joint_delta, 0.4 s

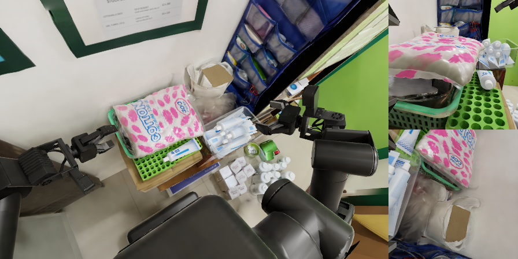R joints 32 -24 -72 -153 -16 75 75, 255 -439 248, 76 30 -58, 36 -93 -1, 107. L joints -33 35 -34 -84 -38 -58 -29, 441 24 149, 13 -93 -35, -4 34 -94, 89. Camera 171 -8 750, 25 -34 -91, -51 -84 18

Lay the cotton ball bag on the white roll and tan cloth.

L493431480532432525539499
